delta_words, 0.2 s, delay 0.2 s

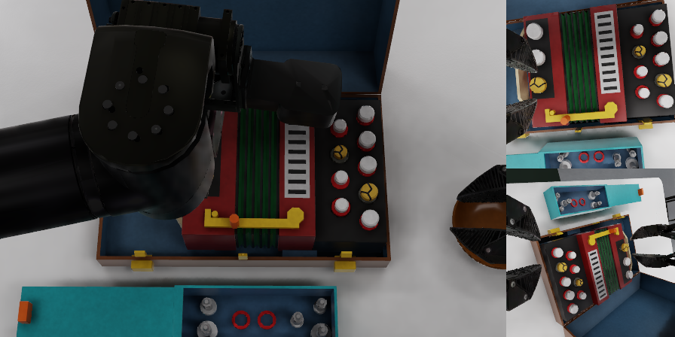R 199 708 221, -70 68 22, 30 0 95, 30. L -62 741 289, 0 100 0, -11 0 -99, 34. Camera 861, -1 93 36, 100 1 0

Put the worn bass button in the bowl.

R left 9 down 1 away 3 tipnear 1 cw 1 tipright 1 open 11 L left 9 up 4 near 3 tipaway 1 ccw 1 tipright 3 open 7
